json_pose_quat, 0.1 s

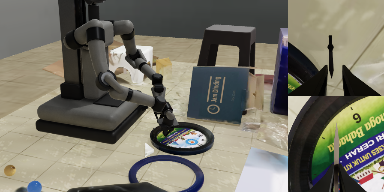R 411 -43 54, -23 26 -94, 77 64 0, 7. L 319 128 50, 1 1 -100, -46 89 0, 21. Camera 894 -1642 881, -33 88 -34, 93 35 0
{"right": {"position": [0.411, -0.043, 0.054], "rotation": [0.161, -0.416, -0.892, -0.073], "gripper": 0.007}, "left": {"position": [0.319, 0.128, 0.050], "rotation": [0.007, -0.238, 0.971, 0.002], "gripper": 0.021}}

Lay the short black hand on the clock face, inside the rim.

{"right": {"position": [0.412, -0.043, 0.051], "rotation": [0.160, -0.414, -0.893, -0.074], "gripper": 0.001}, "left": {"position": [0.320, 0.125, 0.045], "rotation": [0.006, -0.236, 0.972, -0.002]}}
